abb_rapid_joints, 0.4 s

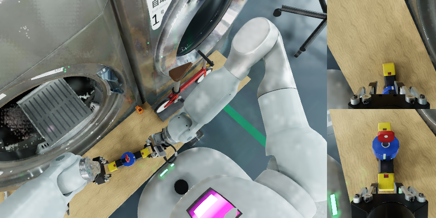R joints 28 54 -103 120 84 -20 18, 319 17 262, 16 47 -87, 95 -31 0, 37. L joints -70 -60 128 -118 132 -17 -34, 355 175 362, -1 -8 -100, 92 -40 2, 40. Camera 203 13 1180, 23 -20 -95, -66 -75 0
T_ROB_R: MoveAbsJ [28.3,53.8,-102.8,120.0,84.5,-20.0,17.8], vmax, fine, tool0;
T_ROB_R: g_MoveTo 36.6;
T_ROB_L: MoveAbsJ [-69.6,-59.7,127.9,-118.4,131.7,-17.3,-34.2], vmax, fine, tool0;
T_ROB_L: g_MoveTo 40.2;

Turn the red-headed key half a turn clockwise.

T_ROB_R: MoveAbsJ [26.2,63.5,-96.8,113.5,87.2,-23.3,15.5], vmax, fine, tool0;
T_ROB_R: g_MoveTo 20.8;
T_ROB_L: MoveAbsJ [-73.9,-50.3,136.8,-115.9,135.8,-10.8,-35.9], vmax, fine, tool0;
T_ROB_L: g_MoveTo 39.1;
